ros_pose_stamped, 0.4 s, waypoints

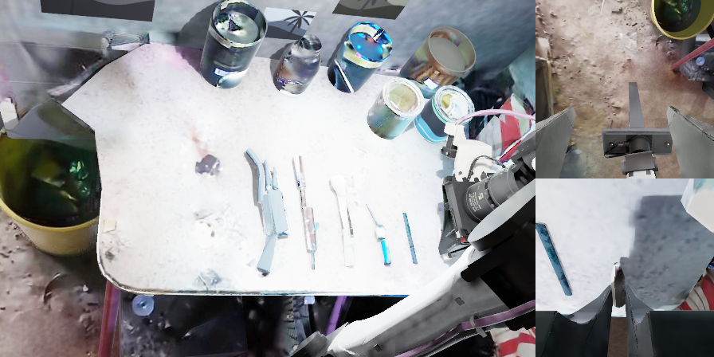R 181 -511 18, 5 1 -100, 0 -100 -1, 11. L 277 272 315, 46 1 -89, 0 -100 -1, 87. Camera -3 7 711, 37 -31 -88, -12 -95 28
right_pose: {position: {x: 0.1806, y: -0.5113, z: 0.0182}, orientation: {x: -1.000, y: 0.001, z: -0.025, w: 0.006}}
right_gripper: {position: 0.0115}
left_pose: {position: {x: 0.2770, y: 0.2722, z: 0.3153}, orientation: {x: -0.971, y: 0.003, z: -0.238, w: 0.004}}
left_gripper: {position: 0.0870}

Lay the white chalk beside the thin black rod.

right_pose: {position: {x: 0.1809, y: -0.5125, z: 0.0191}, orientation: {x: -1.000, y: 0.002, z: -0.025, w: 0.005}}
right_gripper: {position: 0.0281}
left_pose: {position: {x: 0.2771, y: 0.2721, z: 0.3156}, orientation: {x: -0.971, y: 0.003, z: -0.239, w: 0.004}}
